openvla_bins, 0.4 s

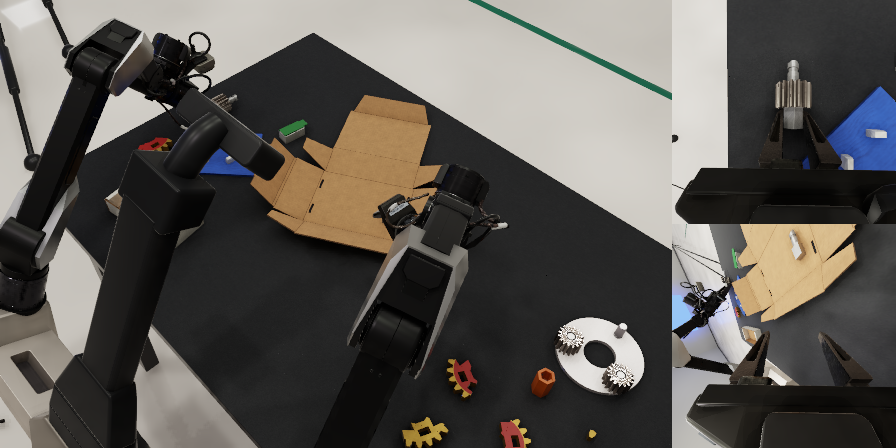R 84 15 1059, -33 0 94, 48 86 17, 67. L -277 -255 1458, 50 16 85, 66 57 -49, 22. Camera 964, 0 -65 -76

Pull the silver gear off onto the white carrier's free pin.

128 128 128 128 128 128 178 133 125 114 129 135 131 0
